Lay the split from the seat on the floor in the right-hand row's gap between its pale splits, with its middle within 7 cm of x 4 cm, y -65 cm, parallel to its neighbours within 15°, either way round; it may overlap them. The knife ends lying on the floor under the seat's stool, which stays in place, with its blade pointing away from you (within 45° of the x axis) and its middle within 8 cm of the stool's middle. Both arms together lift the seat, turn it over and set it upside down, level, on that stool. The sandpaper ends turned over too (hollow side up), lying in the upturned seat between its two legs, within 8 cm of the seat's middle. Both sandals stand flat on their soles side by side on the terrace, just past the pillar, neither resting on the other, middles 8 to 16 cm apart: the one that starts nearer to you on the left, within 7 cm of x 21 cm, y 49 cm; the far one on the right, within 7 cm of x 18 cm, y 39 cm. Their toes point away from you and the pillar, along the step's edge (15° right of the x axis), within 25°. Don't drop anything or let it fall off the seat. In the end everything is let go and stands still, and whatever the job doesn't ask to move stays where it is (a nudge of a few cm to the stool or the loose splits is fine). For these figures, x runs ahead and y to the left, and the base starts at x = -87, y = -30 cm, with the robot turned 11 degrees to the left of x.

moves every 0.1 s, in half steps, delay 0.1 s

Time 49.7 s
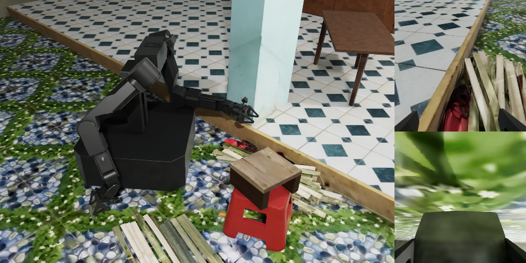C534 R367837571438571468548503412074e374729595 L585780696586517452452499412069e473766751

R527522483495500494500
R525512488497502494500
R527506485497500492500
R527506483497500494500
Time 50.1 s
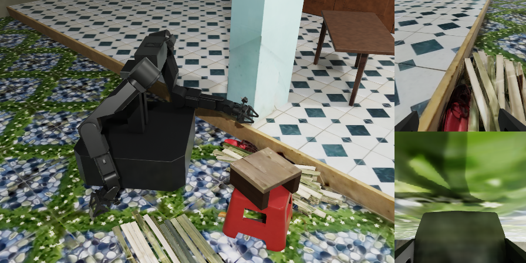C534 R366840571438571468548502412074e376732596 L585780696586517452452499412069e473766751

R527504483497500494500
R529506483497500492500
R527504483497500494500
R521502486
R513502489
R507500489
